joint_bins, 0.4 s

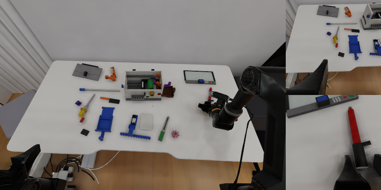R joints -1 145 -44 11 -57 6, 403 -355 13, 73 -19 -66, -31 -95 -6, 39. L joints -2 -2 -28 1 73 -3, 84 305 340, 76 0 -65, -2 -100 -2, 100. Camera 22 -2 684, 54 2 -84, 3 -100 0

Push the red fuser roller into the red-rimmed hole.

128 128 128 128 128 128 102 128 128 128 128 128 128 255
